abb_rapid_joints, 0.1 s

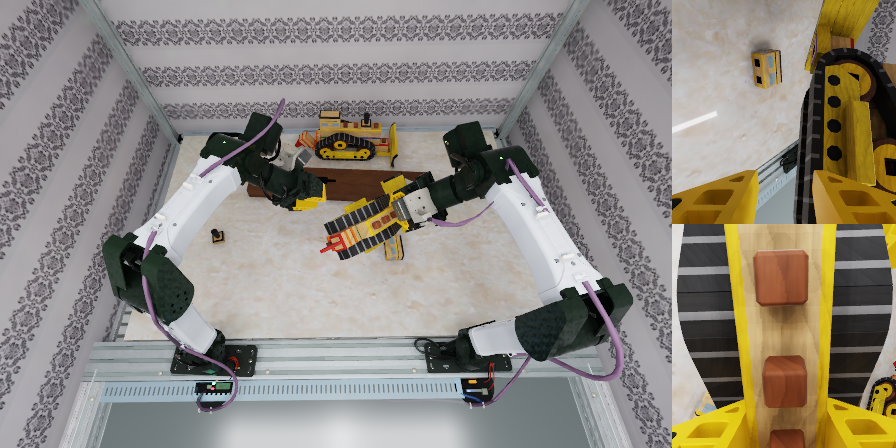R joints 13 83 86 -74 -43 -107, 259 -127 261, 7 72 -69, 77 40 49, 31. L joints -21 97 95 -64 44 -31, 303 48 243, -2 -75 -66, -2 -66 75, 27. Camera -102 2 848, 49 1 -87, -1 -100 -1
T_ROB_R: MoveAbsJ [12.8,82.9,86.1,-73.9,-43.0,-106.6], vmax, fine, tool0;
T_ROB_R: g_MoveTo 31.4;
T_ROB_L: MoveAbsJ [-20.6,97.5,94.6,-63.7,44.4,-30.8], vmax, fine, tool0;
T_ROB_L: g_MoveTo 27.2;

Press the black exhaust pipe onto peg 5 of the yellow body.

T_ROB_R: MoveAbsJ [14.6,84.9,88.9,-78.4,-39.5,-103.4], vmax, fine, tool0;
T_ROB_R: g_MoveTo 0.0;
T_ROB_L: MoveAbsJ [-14.8,93.9,91.2,-60.4,36.6,-32.7], vmax, fine, tool0;
T_ROB_L: g_MoveTo 27.1;
